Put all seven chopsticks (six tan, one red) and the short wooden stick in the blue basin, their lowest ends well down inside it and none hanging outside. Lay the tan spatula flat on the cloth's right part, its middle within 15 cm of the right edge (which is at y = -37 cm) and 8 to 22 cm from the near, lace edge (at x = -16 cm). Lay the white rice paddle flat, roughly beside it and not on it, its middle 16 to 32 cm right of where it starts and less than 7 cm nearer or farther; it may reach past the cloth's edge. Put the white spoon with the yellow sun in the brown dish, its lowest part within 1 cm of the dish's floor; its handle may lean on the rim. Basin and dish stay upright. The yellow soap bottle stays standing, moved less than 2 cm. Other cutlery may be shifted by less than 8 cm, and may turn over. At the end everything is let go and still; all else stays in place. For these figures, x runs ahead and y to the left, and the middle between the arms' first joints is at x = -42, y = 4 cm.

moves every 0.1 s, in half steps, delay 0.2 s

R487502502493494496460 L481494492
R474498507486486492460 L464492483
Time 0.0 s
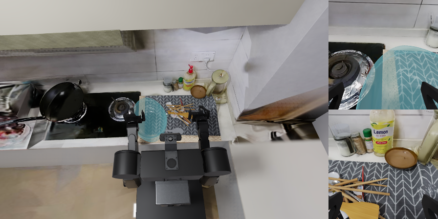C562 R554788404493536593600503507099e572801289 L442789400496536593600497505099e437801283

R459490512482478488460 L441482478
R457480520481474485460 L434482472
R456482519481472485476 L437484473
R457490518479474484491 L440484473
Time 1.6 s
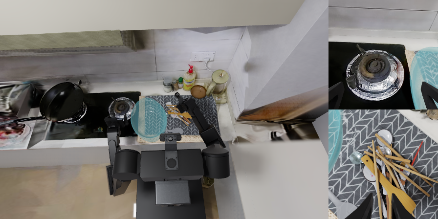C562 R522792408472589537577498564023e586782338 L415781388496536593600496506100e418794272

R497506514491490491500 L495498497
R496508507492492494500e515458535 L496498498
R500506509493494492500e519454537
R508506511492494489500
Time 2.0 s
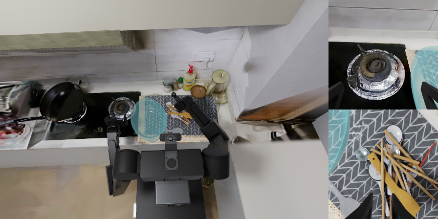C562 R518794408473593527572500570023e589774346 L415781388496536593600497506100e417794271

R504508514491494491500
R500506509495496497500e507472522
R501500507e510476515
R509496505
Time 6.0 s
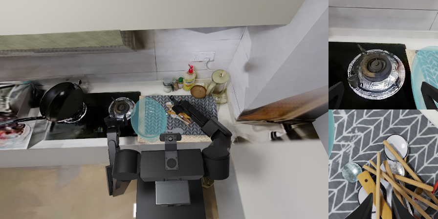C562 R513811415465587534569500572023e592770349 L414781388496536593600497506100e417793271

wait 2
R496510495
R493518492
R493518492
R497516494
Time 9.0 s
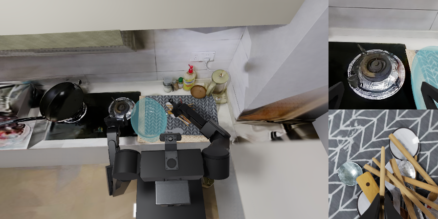C562 R512819414464587535569500572005e590773347 L414781388496536593600497506100e417793271

R494382506504498505496
R500358518509498505496
R505348525512500504496
R506376519512500504496
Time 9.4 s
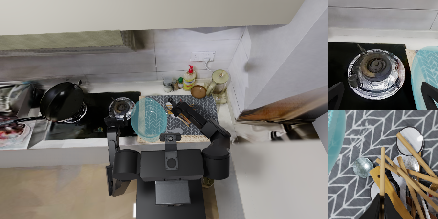C562 R511810411466589530569502572005e590772349 L414781388496536593600497506100e417793271

R504404514511498506496
R508446506505500503496
R510464510506502501496e517476511
R510474510e515478510
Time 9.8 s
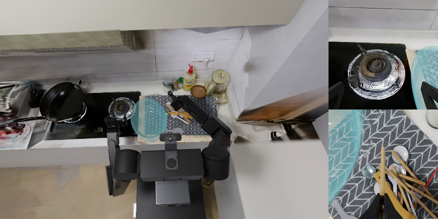C562 R511793413464588532569502573005e591767352 L414781388496536593600497506100e417793271

R510474510507498499496
R507476508
R508478506
R506480506
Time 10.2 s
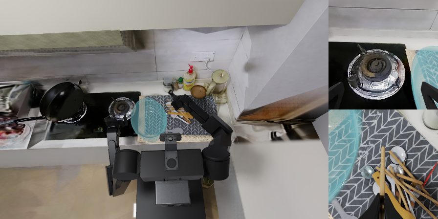C562 R511791413464587533570502572005e592765353 L414781388496536593600497506100e417793271

R504488505
R500494500
hold
hold
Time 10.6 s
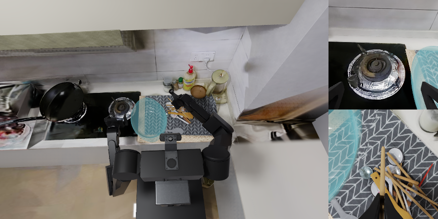C562 R512789414464587534569501572005e593764354 L414781388496536593600497506100e417793271

hold
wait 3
R472504494496506500496
R443508488491512500496
R409510479488510501496
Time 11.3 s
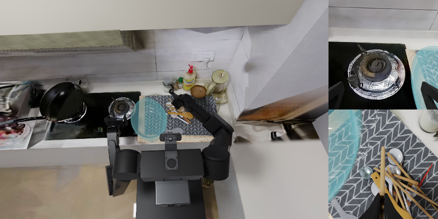C562 R513789414464587534571501571005e592764354 L414781388496536593600497506100e417793271

R393512475487506502496e419502536
R407514480487510502496e428490537
R451514494492506498496
R448518491492506498496
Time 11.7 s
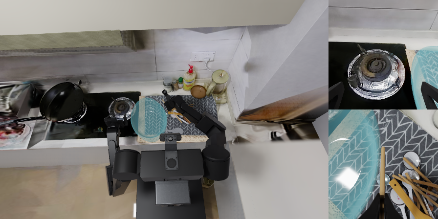C562 R498789410466589531577506564005e581766358 L414781388496536593600497506100e417793271

R435522486488512498496
R410520482487512500496e417490528
R433512485493506501496e447478528
R449512493495506497496
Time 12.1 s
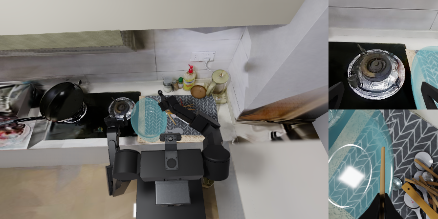C562 R489792408469591528582511557005e573765362 L414781388496536593600497506100e417793271

R445518493488514498496
R416522483485512499496
R429512480493504501496e436480518
R446524487494506499496e449476516
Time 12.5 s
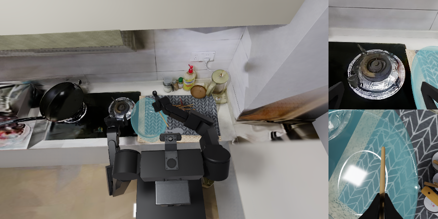C562 R478793406470592525586514550005e562762365 L414781388496536593600497506100e417793271

R461538502494512494496
R440550493487516495496
R435564477489506499496
R453580477494500499496
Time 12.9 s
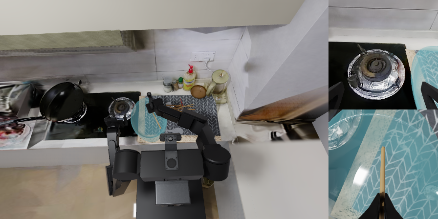C562 R468796405472593523589516543005e552760367 L414781388496536593600497506100e417793271

R486598479491504495496e476526481
R499580486489504494496e485514490
R498558490496500495496
R495550493
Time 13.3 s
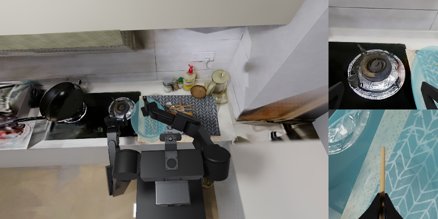C562 R460807403471593521589518542005e544763365 L414781388496536593600497506100e417793271

R495556484492502498496
R494550481492502498496
R491536484
R489530483
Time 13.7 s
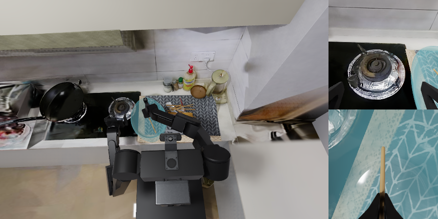C562 R461814404472594522589517542005e543764364 L414781388496536593600497506100e417793271

R489532483
R487534482
R489534483
R489532483e487504495
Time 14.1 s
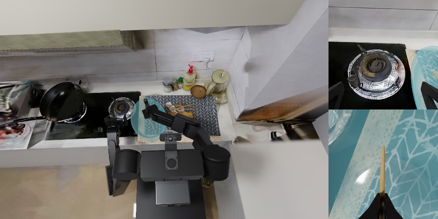C562 R461817404473594522589516542005e543765363 L414781388496536593600497506100e417793271

R489526483496502500518e488502496
R495518488497500496518
R494512490498500499514
R493512492
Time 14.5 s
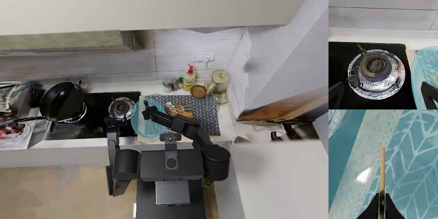C562 R461820403472594521589518541014e542765363 L414781388496536593600497506100e417793271

R493512492
R494512490
R493508492
R491506491
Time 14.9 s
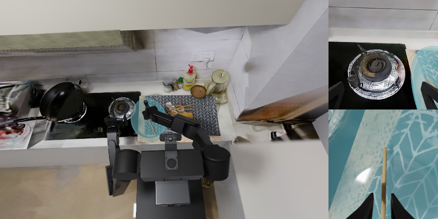C562 R461821403472594521590518541021e542765363 L414781388496536593600497506100e417793271

R495506493
R500508496
R502506496
R501502498
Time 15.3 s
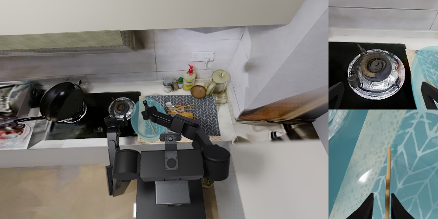C562 R460821403472594520589518541021e541765362 L414781388496536593600497506100e417793271

hold
hold
R500468500501490498500
R500438500502480496500
R502392513509470500500
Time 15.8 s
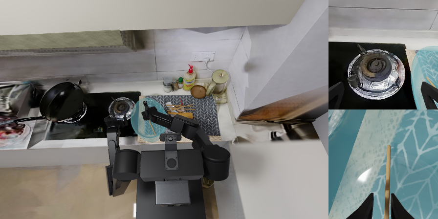C562 R460822401473594518589518541021e542765363 L414781388496536593600497506100e417793271

R512358529515466501500
R552376534513464500500
R579402531512462499500
R598448534510474498500
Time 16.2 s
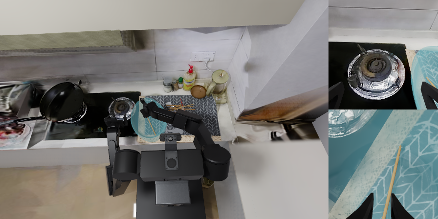C562 R460805401471595514579515560021e547757368 L414781388496536593600497506100e417793271

R594472536507480499500
R579482526505478498500e580458511
R551476523506488501500e552458512
R559474529510488498500
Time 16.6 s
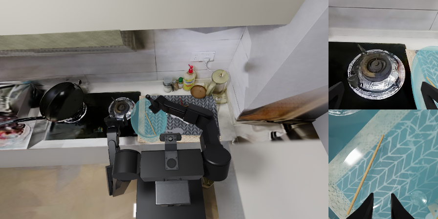C562 R476799404470595509564513576021e563750372 L414781388496536593600497506100e417793271

R562482519507480499500
R583490524506478497500
R567488527506490497500
R565484530505492498500
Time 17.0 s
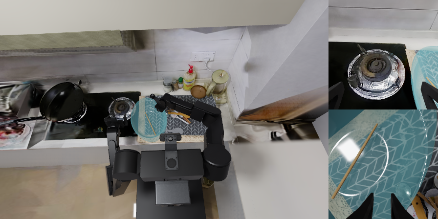C562 R486798407469595507553511584021e573746372 L414781388496536593600497506100e417793271

R565484523507480499500
R586488534508482498500e556456496
R577490539506496494500
R577490539506494494500
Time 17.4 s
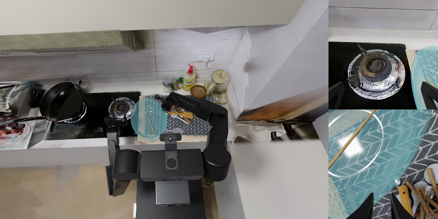C562 R496798408467594504539509592021e581742371 L414781388496536593600497506100e417793271

R569490528505482498500
R588492535506484497500
R580490540505496496500
R577488539505496496500
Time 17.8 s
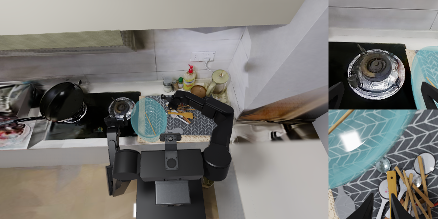C562 R507798410468595502527507596021e588737371 L414781388496536593600497506100e417793271

R572488531506484497500
R588490535507484495500
R579490540507496495500
R578488537507496495500
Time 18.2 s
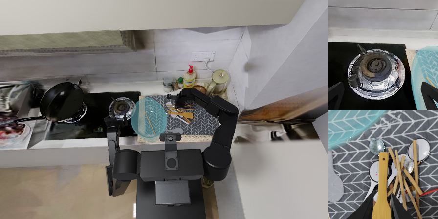C562 R519799413469595499514506599021e593734370 L414781388496536593600497506100e417793271

R575488529506484497500
R589488536506484497500e522482493
R577486539506496497500e520486492
R563504536504502500500
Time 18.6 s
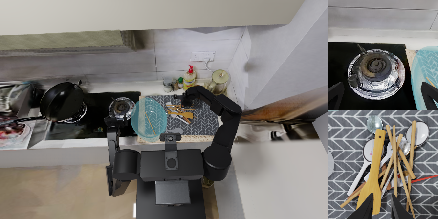C562 R531800416471596497501503600021e596731369 L414781388496536593600497506100e417793271

R562526524505492498500
R563532527504494497500
R536542517
R510550507
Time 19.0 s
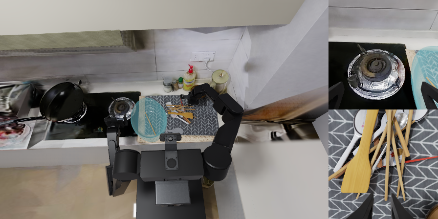C562 R543804421473596498493500600021e597731368 L414781388496536593600497506100e417793271

R489548499
R491536500
R499516506
R503512506
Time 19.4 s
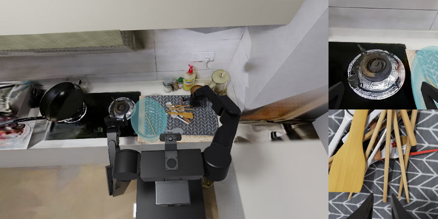C562 R546813421473596498493500600021e595734368 L414781388496536593600497506100e417793271

R500514504
R496518503
R496518500
R498510504
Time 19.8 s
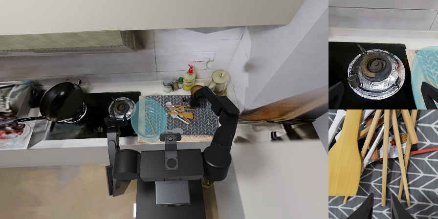C562 R547817422473596498493500600021e594736369 L414781388496536593600497506100e417793271

R501510503
R501512503
R499516502
R498512499
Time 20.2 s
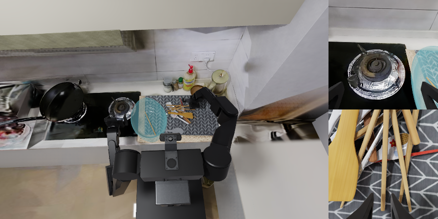C562 R546819422473596499494500600021e593737369 L414781388496536593600497506100e417793271

R498504499
hold
hold
hold
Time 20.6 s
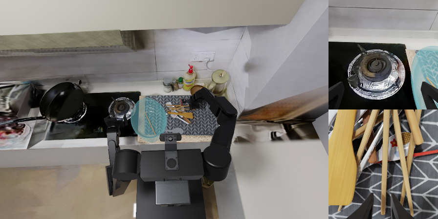C562 R546821422473596498494500600021e592738369 L414781388496536593600497506100e417793271

R503508504
R507516504
R510518503
R506516501
R502516501
R500514500
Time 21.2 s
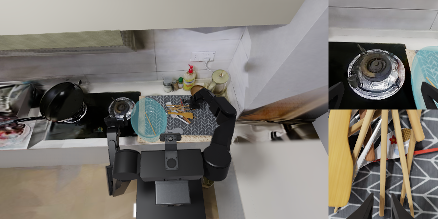C562 R547823423472596499494500600021e591738369 L414781388496536593600497506100e417793271

R501516498
R502518501
R503516499
R501508498
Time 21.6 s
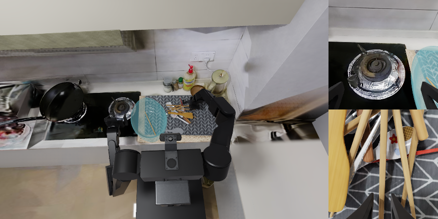C562 R547825423472596499494499600021e589739370 L414781388496536593600497506100e417793271

hold
hold
hold
R499506502
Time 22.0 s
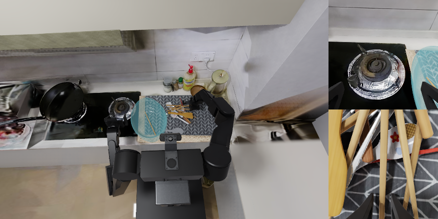C562 R547826423472596499494500600021e588739370 L414781388496536593600497506100e417793271

R500510500
R500508500500500500479
R501506498500500500479
R503504499498500499492
R503502499498500499495
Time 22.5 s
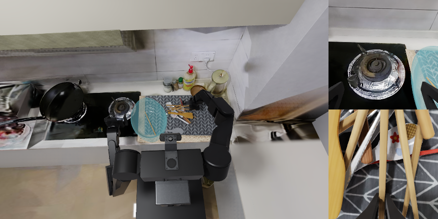C562 R547827423472596499494499600007e588740370 L414781388496536593600497506100e417793271

R504504502501500498495
R502502501501500498495
R503482499
R501460498
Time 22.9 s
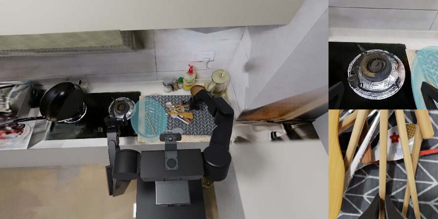C562 R547827423472596499494500600006e588739370 L414781388496536593600497506100e417793271

R497420501
R502390508
R508368520507498504495
R502358522509498505495
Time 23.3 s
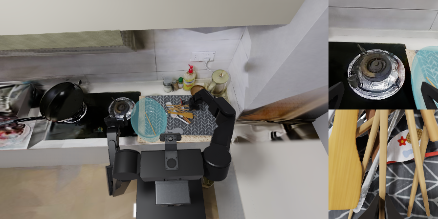C562 R547822420475597495495504600006e591738369 L414781388496536593600497506100e417793271

R499384515509498505495
R502414510507496504495
R504452505
R506472506
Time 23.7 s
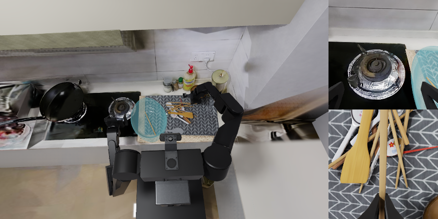C562 R547801422473596497495502600006e598730368 L414781388496536593600497506100e417793271

R507482504
R507482504
R507482504
R507482504
R506484506
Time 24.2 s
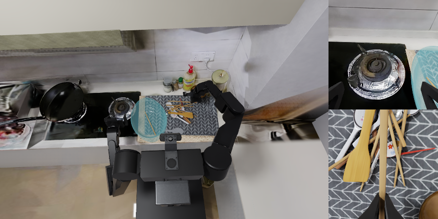C562 R546799422472596497494501600006e598728368 L414781388496536593600497506100e417793271

R503488504
R500494500
hold
hold
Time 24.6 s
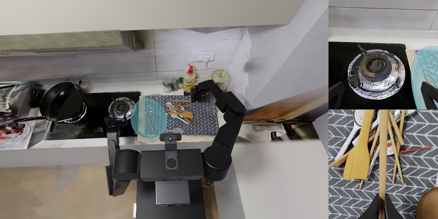C562 R547797423472596498494500600006e599727368 L414781388496536593600497506100e417793271

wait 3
R476496485499512497495
R452492467497522494495
R437496444496514491495
R429500437495514493495
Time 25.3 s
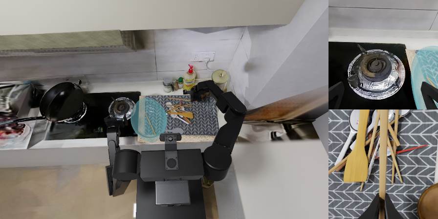C562 R545795423473596501504500600006e601727367 L414781388496536593600497506100e417793271

R431502438494514494495
R435512434494516494495
R434516433492518494495
R427514432491514495495
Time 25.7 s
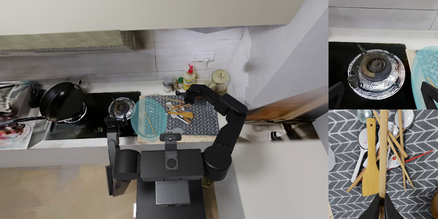C562 R534791416479598504521500598006e602727366 L414781388496536593600497506100e417793271

R421512435493514496495
R410512434492514498495
R410514432492514498495e449506527
R415514434493514496495e443496531
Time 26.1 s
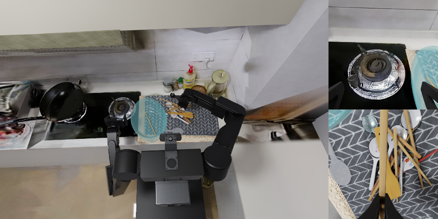C562 R524791407486599504539502592006e599730367 L414781388496536593600497506100e417793271

R424506439496512491495
R420494446497514496495
R416498444497514496495
R420504442496516495495e418490531
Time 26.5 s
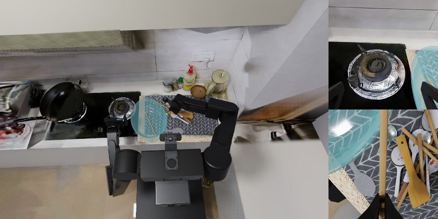C562 R512793397490600502555504584006e590731372 L414781388496536593600497506100e417793271

R420510437496516495495e411482532
R427502445498512490495
R420496451498516495495
R422502447496518495495
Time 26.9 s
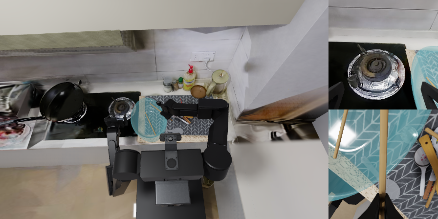C562 R499794387495600500569503573006e576730376 L414781388496536593600497506100e417793271

R424516444496516495495e399496512
R429526446497518494495e397496506
R435526456498516490495
R439536470499512497495
